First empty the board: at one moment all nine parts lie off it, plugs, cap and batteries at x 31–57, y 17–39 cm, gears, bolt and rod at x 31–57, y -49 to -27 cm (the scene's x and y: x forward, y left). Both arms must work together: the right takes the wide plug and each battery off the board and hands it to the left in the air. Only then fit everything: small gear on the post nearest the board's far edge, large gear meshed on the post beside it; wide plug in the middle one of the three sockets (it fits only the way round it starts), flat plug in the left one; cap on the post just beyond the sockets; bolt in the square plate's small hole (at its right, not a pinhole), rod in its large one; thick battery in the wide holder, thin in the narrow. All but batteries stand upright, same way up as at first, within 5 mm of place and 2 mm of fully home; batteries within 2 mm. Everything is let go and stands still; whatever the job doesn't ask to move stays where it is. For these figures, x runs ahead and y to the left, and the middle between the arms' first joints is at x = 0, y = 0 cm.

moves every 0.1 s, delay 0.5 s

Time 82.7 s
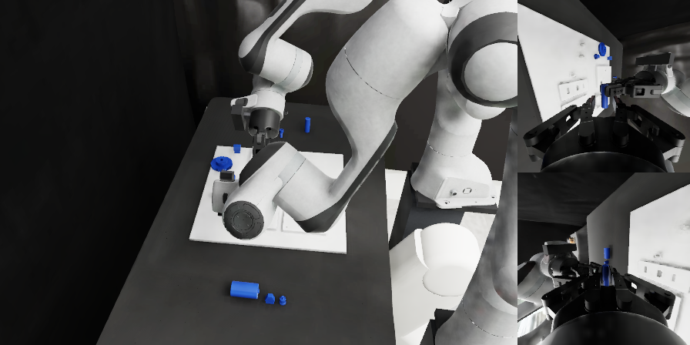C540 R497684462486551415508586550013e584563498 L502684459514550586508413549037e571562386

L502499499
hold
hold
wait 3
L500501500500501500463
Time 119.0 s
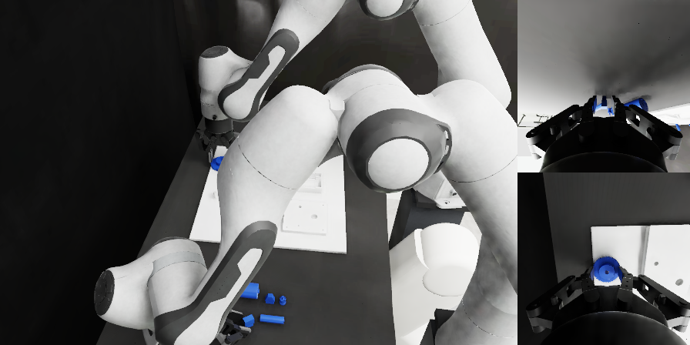C540 R473716520501600500599499487050e561581500 L489718386561573530456499590032e537588378

L516453502497502501500
L522466502496505506500
L526479502495509511500
L528488504494512516500
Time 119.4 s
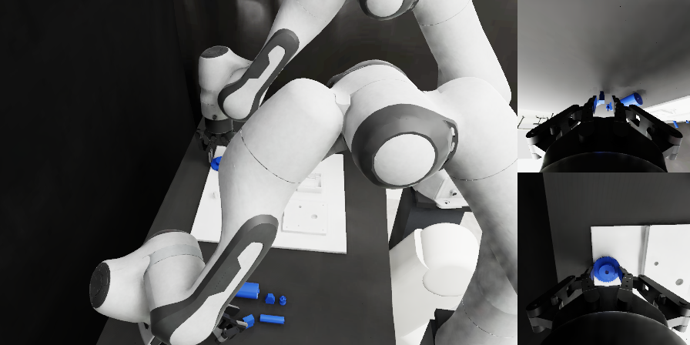C540 R473716520501600500599499487050e561581500 L487711388560574531457497590032e540584378

L531492506494514519500
L534492508495515520500
L536492508495516521500
L536492508495516521500
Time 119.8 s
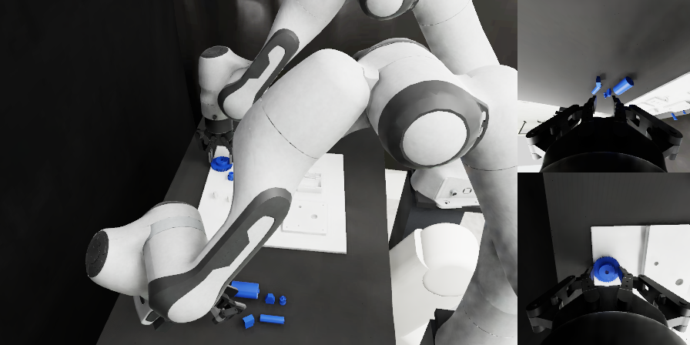C540 R473716520501600500599499487050e561581500 L488700390556578528461495592032e548576379

L535493507496516521500
L534494507496516521500
L532495506496516521500
L530496505496516522500
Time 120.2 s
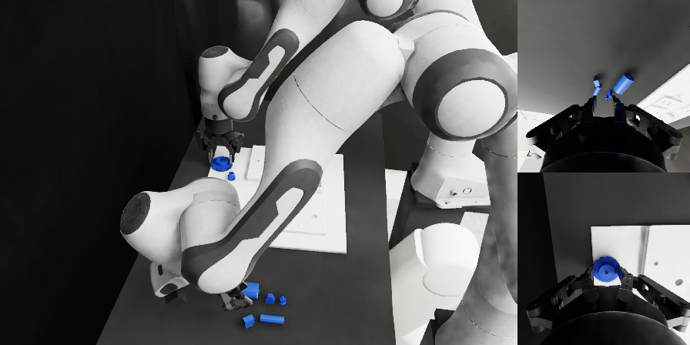C540 R473716520501600500599499487050e561581500 L492701393543589516476494597032e559568381

L529497505496516522500
L530502506497513518500
L530505507498509513500
L528507507499506510500
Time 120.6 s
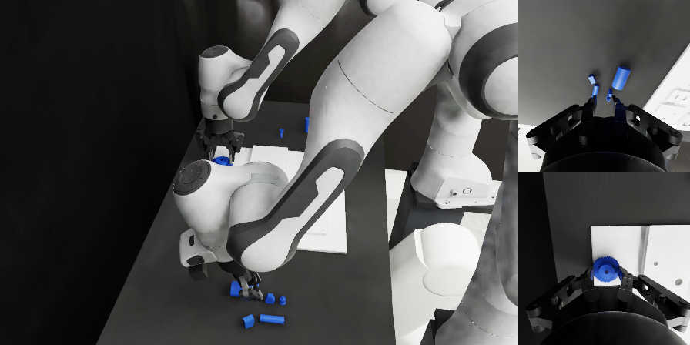C540 R473716520501600500599499487050e561581500 L498701397525597507493495600032e571561380

L521504505499503507500
L516504503499501504500
L512504502
L510504502
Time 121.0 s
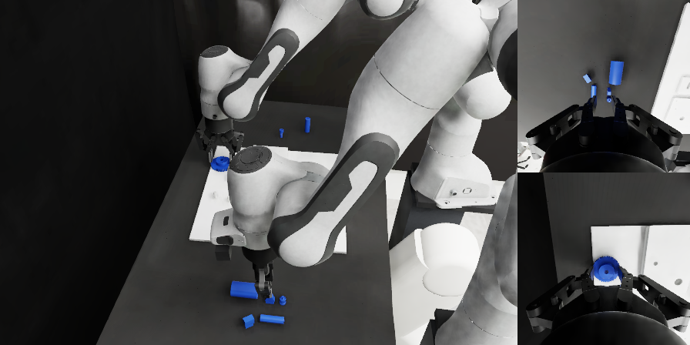C540 R473716520501600500599499487050e562581500 L504703399506600502510498599032e579558379

L509505502
L509507502
L509508502
L509510503
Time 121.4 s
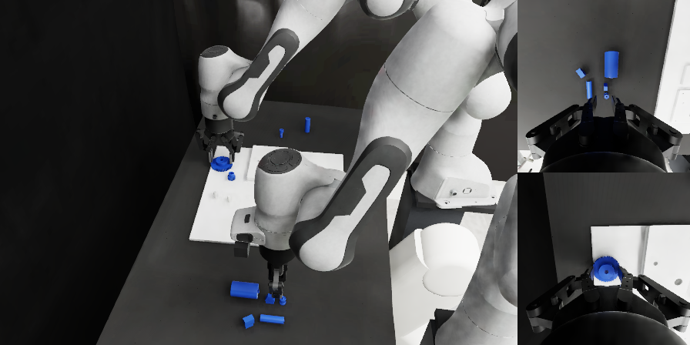C540 R473716520501600500599499487050e562581500 L508706401502600501514498599032e581557379

L507508502
L506506502
L504503501
L504502501
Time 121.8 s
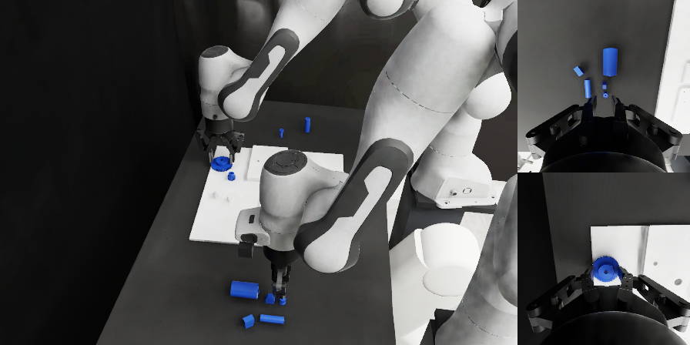C540 R473716520501600500599499487050e562581500 L509708401501600501514499599032e580558380

L504501501
L504501501
L504501500
L503501500
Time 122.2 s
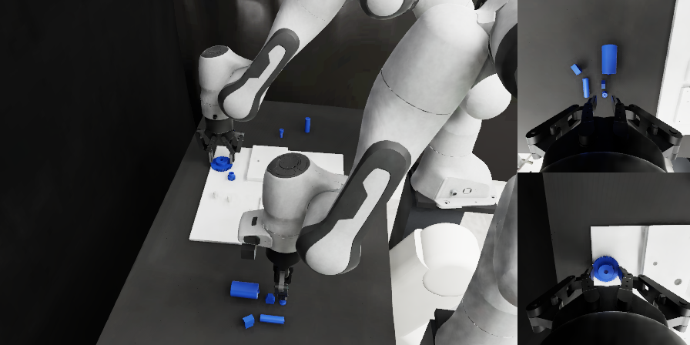C540 R473716520501600500599499487050e562581500 L510709402501600501514499599032e580558380

hold
hold
hold
hold
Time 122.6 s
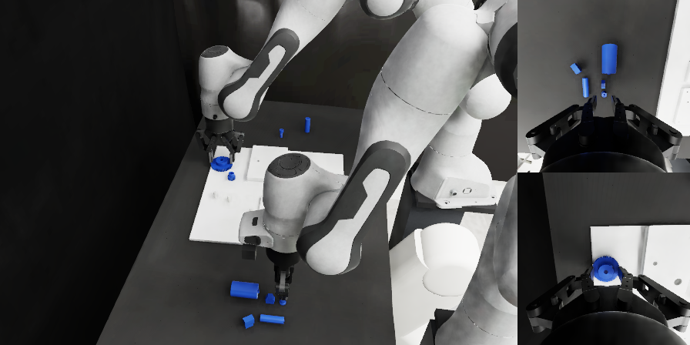C540 R473716520501600500599499487050e562581500 L511709402501600501513499599032e579558380

R500501500501500500460
R500501500501500500460
R500501500501500500460
R499500500501500500462
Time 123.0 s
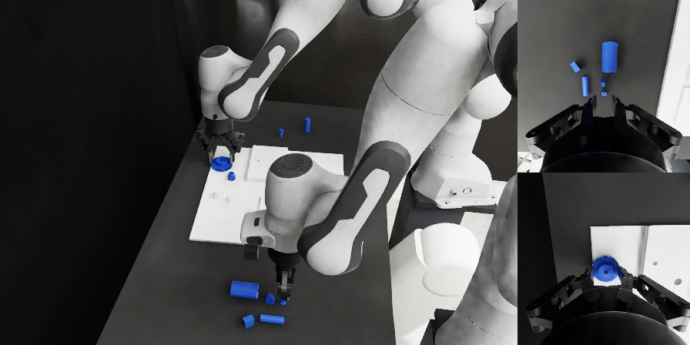C540 R473716520501600500599499487050e562581500 L511710402501600501512499599032e579558381

R499501500501500500469
R500501501501500500469
R500501501501500500469
hold
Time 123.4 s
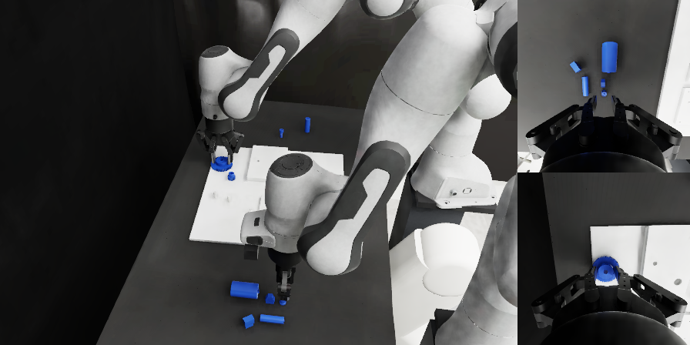C540 R473716520501600500599499487031e562581500 L511710402501600501513499599032e579558381

hold
hold
hold
R499490501
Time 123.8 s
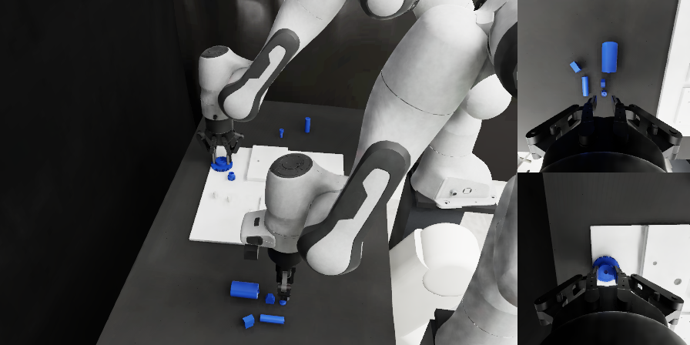C540 R473716520501600500599499488031e562581499 L511710402501600501513499599032e579558381

R499479501
R503459503
R508442504
R523447510
R536457515
R545472518
R551485520
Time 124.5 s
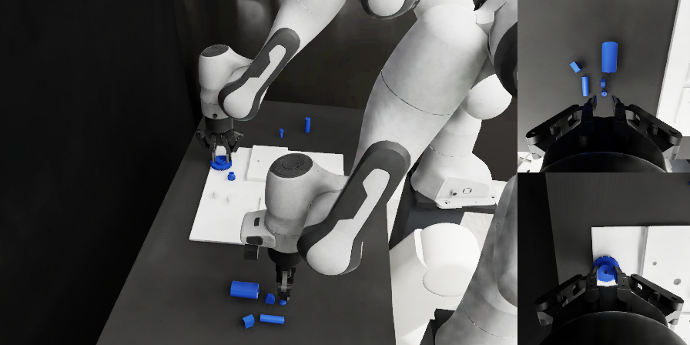C540 R472713520500600501599500488031e564579499 L511710402501600501513499599032e579558381

R552491521
R550493522
R548493523
R547492523
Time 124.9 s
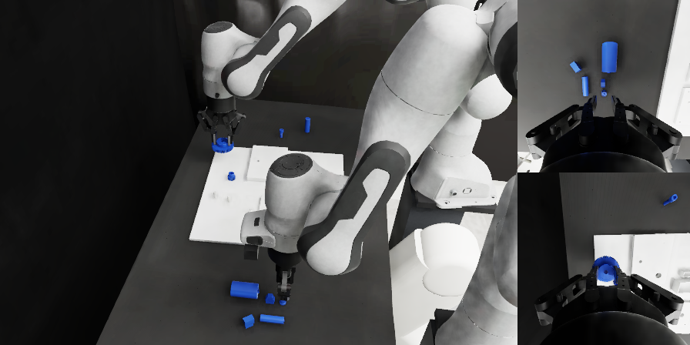C540 R477699525499600501599501486031e572572500 L511710402501600501513499599032e580558380

R546491523
R546490523
R545490523
R544490522
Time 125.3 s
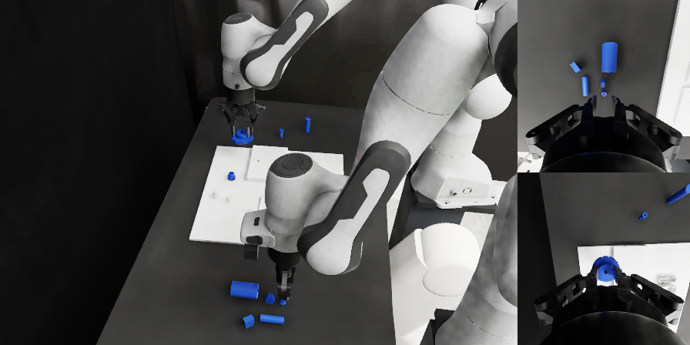C540 R491698531502600501599498485031e580566501 L511709402501600501513499599032e580558380

R545490522
R545490523499498501490
R544491522
R543495523499497502490
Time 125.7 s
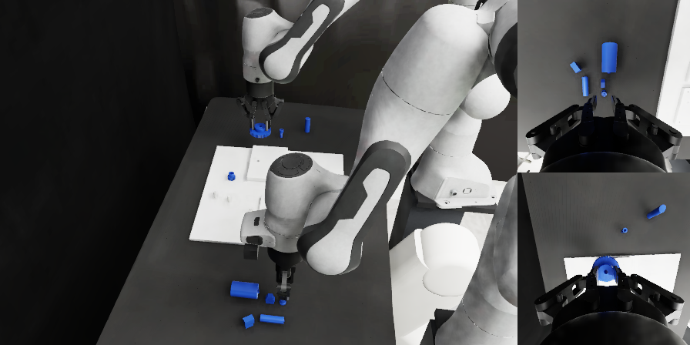C540 R505697538502600501599498485031e588562503 L511709402501600501513499599032e580558380

R543499523500497502490
R539502521500497502490
R533513517
R526522514501497501490
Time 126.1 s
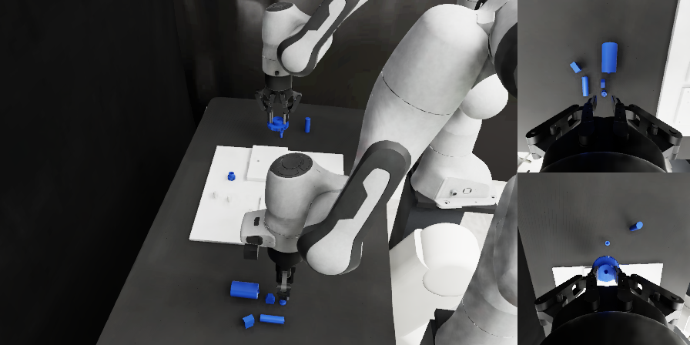C540 R519696546503600500599497485031e596559505 L511709402501600501513499599032e580558380

R516519509
R508524506
R501525505
R498527505
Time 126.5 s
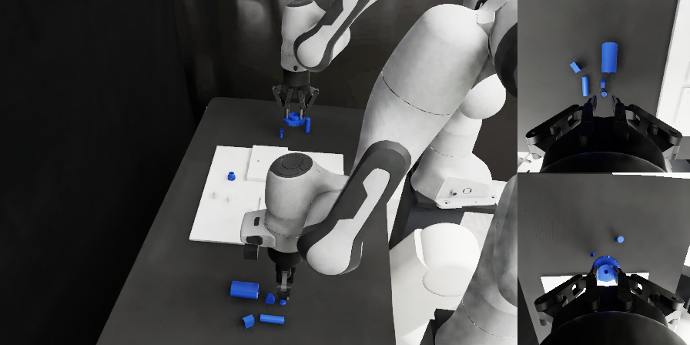C540 R530698551502600499599498485031e601558507 L511709402501600501513499599032e580558380

R497525504
R496522503
R495519503
R495515504
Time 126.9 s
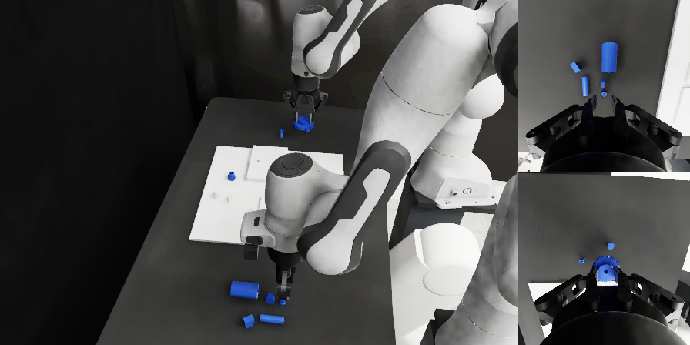C540 R535704553502600501599499486031e599558508 L511709402501600501513499599032e580558380

R494514505
R494513505
R493513505
R493512504
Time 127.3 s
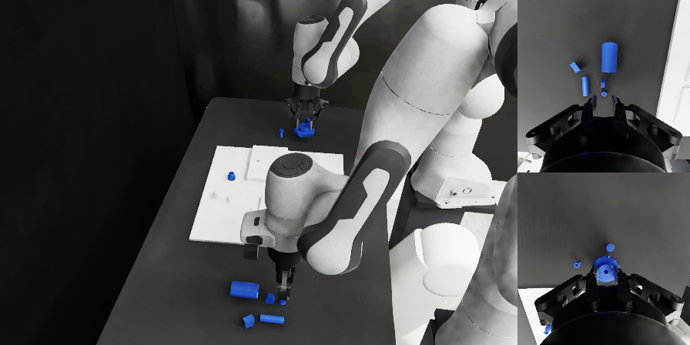C540 R536710552502600501599498486031e593560508 L511709402501600501513499599032e580558380

R492509504
R492506504
R491504505
R491503505
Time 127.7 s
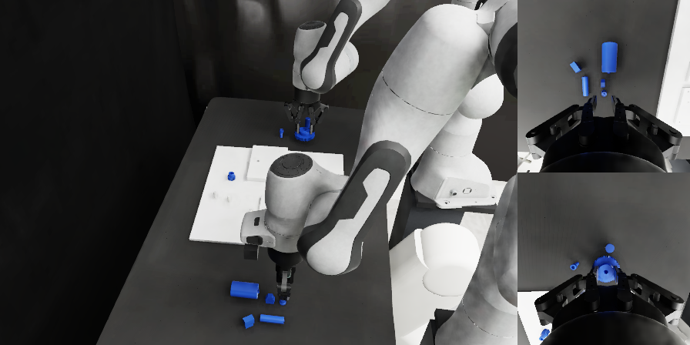C540 R536713553502600501599498486031e590562509 L511709402501600501513499599032e580558380

R491503505
R492503505
R493503504
R495503503
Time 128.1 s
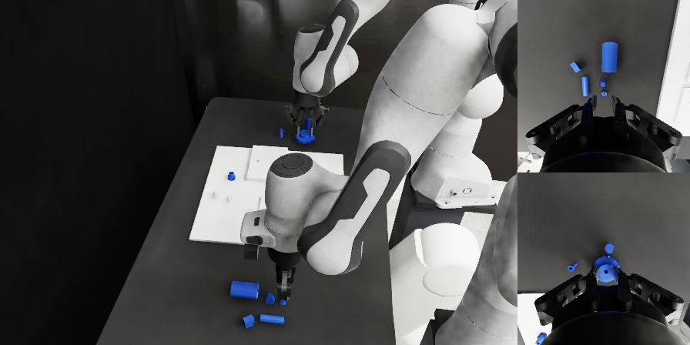C540 R536715552502600501599498486031e589562509 L511709402501600501513499599032e580558380

R497502502
hold
hold
R501499499
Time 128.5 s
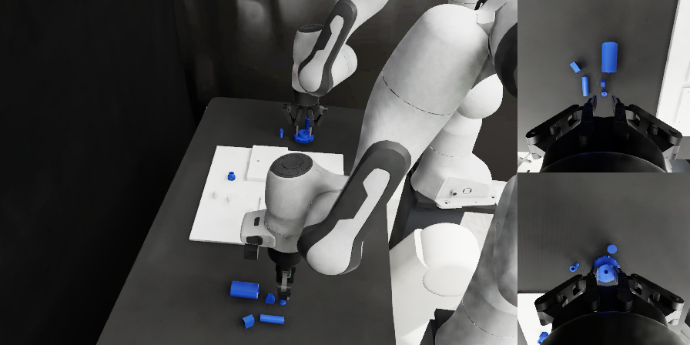C540 R535715553501600501599499487031e588563510 L511709402501600501513499599032e580558380

R501498499
R501498499
R501498499
R501498499
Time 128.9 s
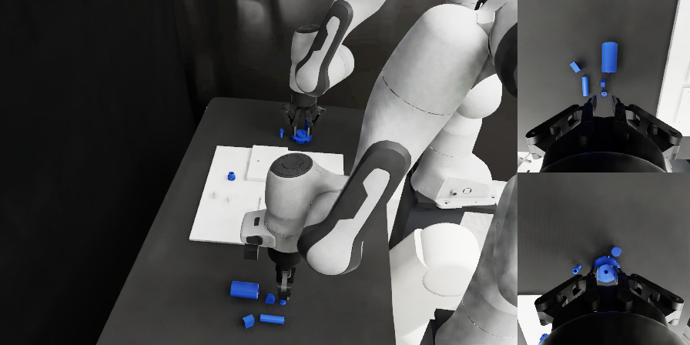C540 R534716554501600501599499487031e587564510 L511709402501600501513499599032e580558380

R501498499
R501498499
R501498499
R501499499
R501501499
R501502499
R501503499
R501504499
R501505499
R501505499499500500523
R502505499500500500523
R502505500500500500523
R502505500500500500516
R502505500500500500508
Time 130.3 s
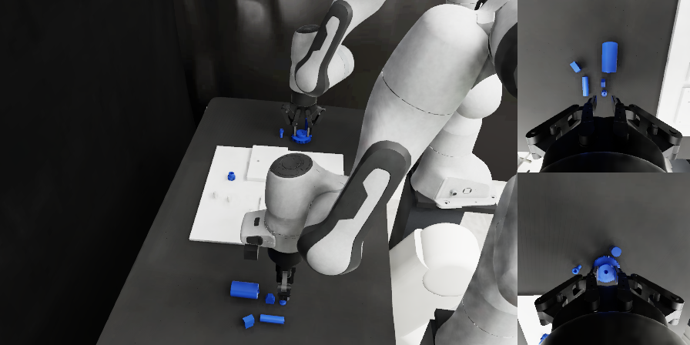C540 R534716554501600500599499487031e587564510 L511709402501600501513499599032e580558380

R502505500
R501504500
R500503500
hold
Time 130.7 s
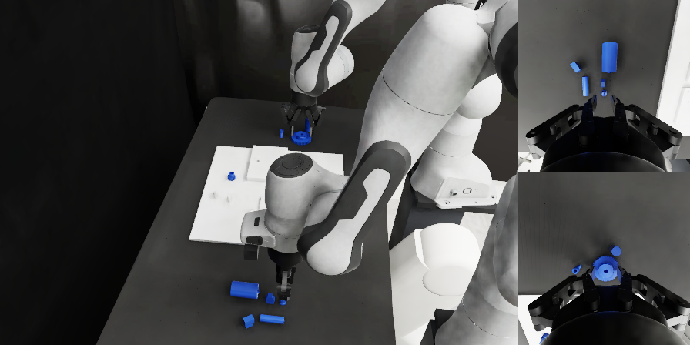C540 R534716554501600500599499487054e586564511 L511709402501600501513499599032e580558380

hold
hold
hold
R500490501
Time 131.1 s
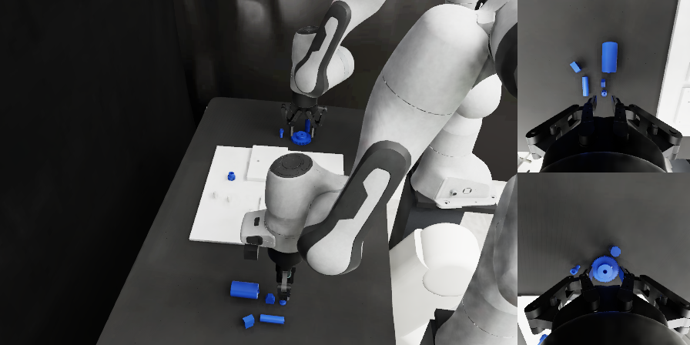C540 R534717553501600500599499487054e586564511 L511709402501600501513499599032e580558380

R500480500
R500468500
R501457499
R495446490499500499477
R489440481499501499477
R480452471500501499480
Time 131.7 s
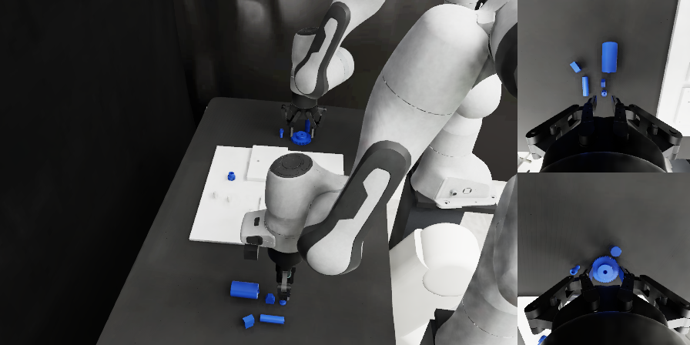C540 R534717554501600500599499487054e587563511 L511709402501600501513499599032e580558380

R474468466500501499489
R471483465
R470494465500501497500
R468499467501501496500
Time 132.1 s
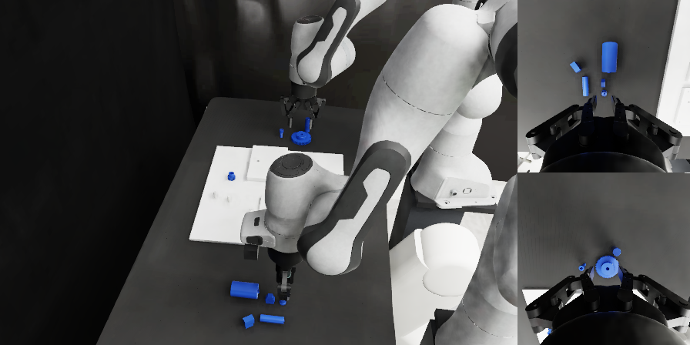C540 R532706554500600500599500488042e594560509 L511709402501600501513499599032e580558380

R466500469501501496500
R464501469501502496500
R463502470501502496500
R462502470501502496500
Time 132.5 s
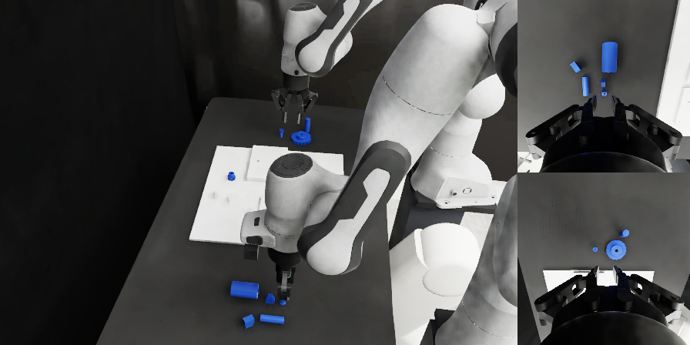C540 R523698543497600499599502488031e600558505 L511709402501600501513499599032e580558380

R462502470501502496500
R461502469500502497500
R462502469500502497500
R461502469500503497500
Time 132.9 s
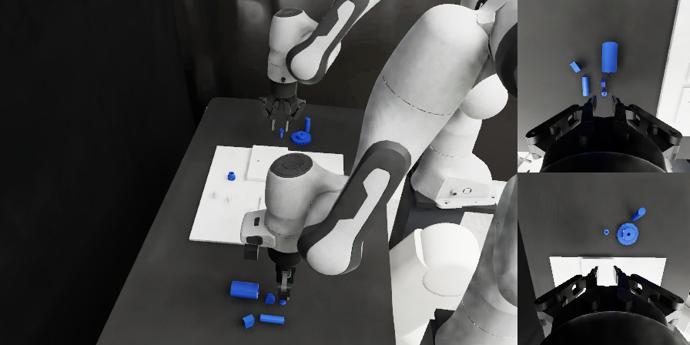C540 R513698533498600500599502489031e595559503 L511709402501600501513499599032e580558380

R461503469501503497500
R461503469501503497500
R464509471501502497500
R468512475501502497500
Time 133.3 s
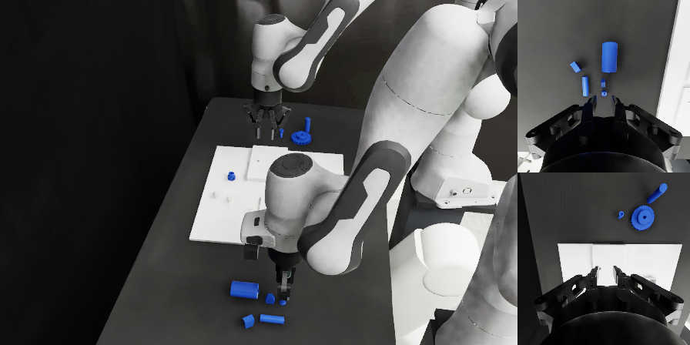C540 R502698523498600500599502489031e589561501 L511709402501600501513499599032e580558380

R472515480501503496500
R477514485501503496500
R481511489501503497500
R485509492500503497500
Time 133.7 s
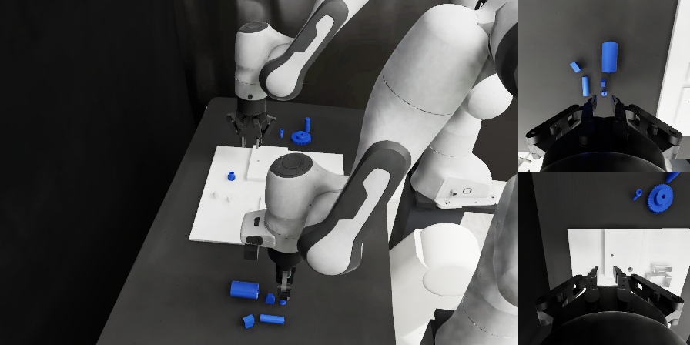C540 R491699513498600500599502489031e582565498 L511709402501600501513499599032e580558380

R488508494500503498500
R490508496501502498500
R492507497501502498500
R492507496501502498500
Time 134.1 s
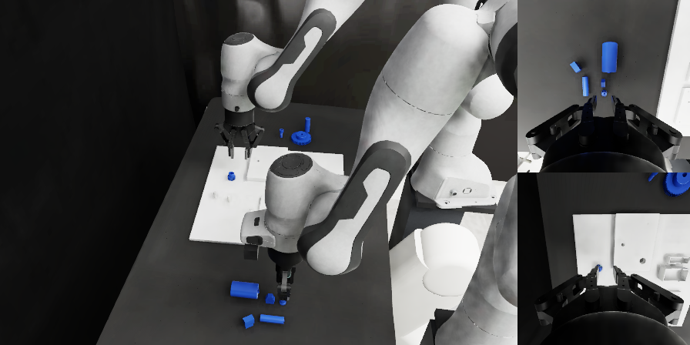C540 R485704508499600500599501489031e576568496 L511709402501600501513499599032e580558380

R491507496
R491507496
R492505497
R493502498
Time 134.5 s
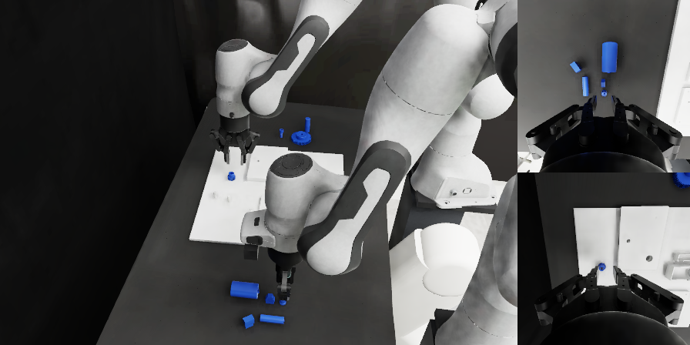C540 R483706507500600500599500489031e573570496 L511709402501600501513499599032e580558380

R493500499
R493499499
R494498499
R494498499
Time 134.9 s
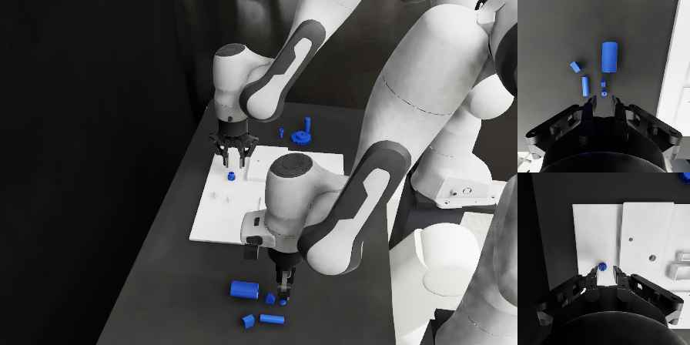C540 R483709506501600499599499489031e571572495 L511709402501600501513499599032e580558380

R496499500
R498500501
R500500502
R501500503
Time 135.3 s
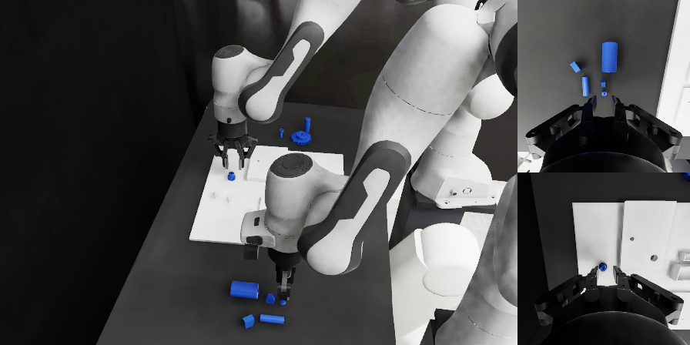C540 R482709505501600499599499489031e571572495 L511709402501600501513499599032e580558380

R502499502
R501499502
hold
hold
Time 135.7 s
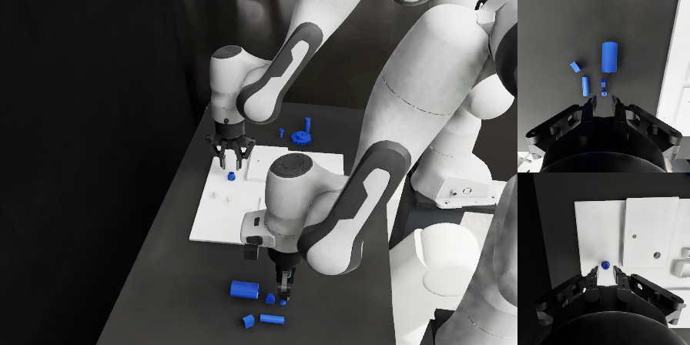C540 R481709505500600500599500487031e570573495 L511709402501600501513499599032e580558380

hold
R501505499
R500509499
R500512499
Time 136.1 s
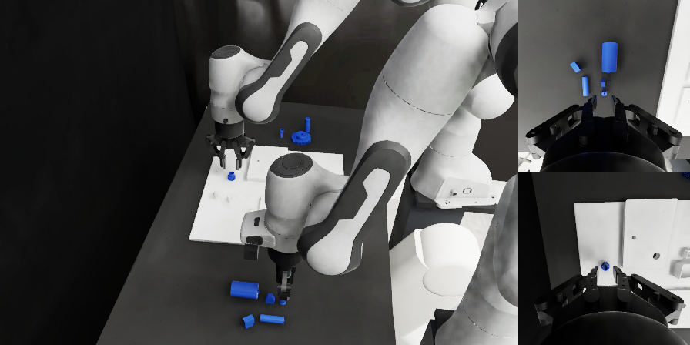C540 R481709505501600500599499487031e570573495 L511709402501600501513499599032e580558380

R499510499
R497510499
R496510499
R495511499
R495512499
R495511498
